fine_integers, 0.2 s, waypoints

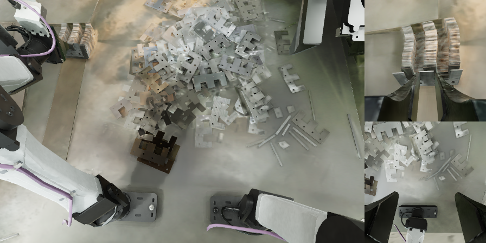R 268 -213 315, 47 0 -89, -1 -100 0, 87. L 463 406 75, 92 -5 -38, -10 -99 -13, 22. Camera 51 -7 564, 32 4 -95, 4 -100 -2
26780,-21269,31546,-30496,128,-7523,8700,46301,40563,7527,-25535,2470,-17199,2238

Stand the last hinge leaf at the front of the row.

26769,-21265,31561,-30493,134,-7527,8700,46727,40366,5558,-25773,2215,-17062,0
